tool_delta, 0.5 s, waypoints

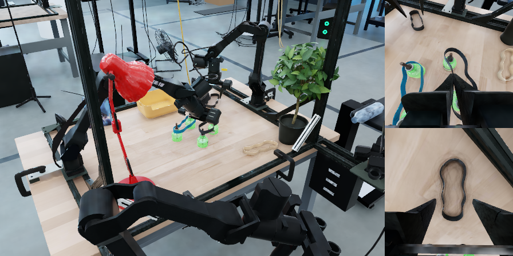R 103 745 1501, 0 100 -1, 95 0 -31, 73. L 51 688 1158, 43 76 48, 79 -7 -60, 2. Camera 784, 0 53 85, 100 1 0

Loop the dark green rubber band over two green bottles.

R501499521500500500499 L483499519499499499498
